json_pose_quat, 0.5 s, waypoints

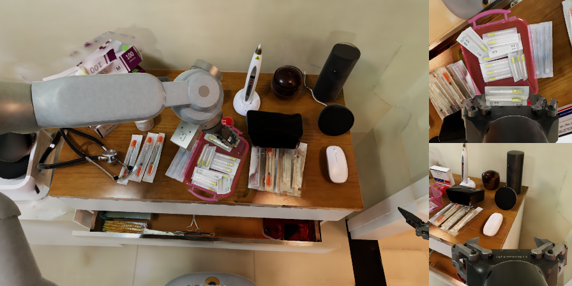R 294 -463 165, 73 31 -60, 37 -93 -3, 102. L 460 -13 113, 18 -17 -97, 51 86 -6, 81. Camera 91 -9 852, 44 1 -90, 3 -100 0
{"right": {"position": [0.294, -0.463, 0.165], "rotation": [0.098, -0.880, -0.162, -0.435], "gripper": 0.102}, "left": {"position": [0.460, -0.013, 0.113], "rotation": [0.108, 0.259, 0.958, -0.059], "gripper": 0.081}}

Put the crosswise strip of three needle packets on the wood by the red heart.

{"left": {"position": [0.562, 0.066, 0.105], "rotation": [0.116, 0.087, 0.989, -0.043], "gripper": 0.076}}
